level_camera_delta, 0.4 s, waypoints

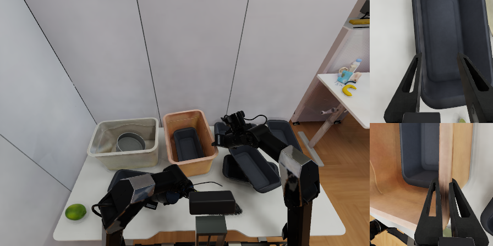R 115 641 472, -52 76 38, 85 50 16, 12. L -185 705 287, -65 69 33, 23 -23 95, 40. Camera 815, -2 72 69, 100 3 0

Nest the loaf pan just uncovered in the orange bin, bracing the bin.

R500500500500500500488 L492517477499492499501
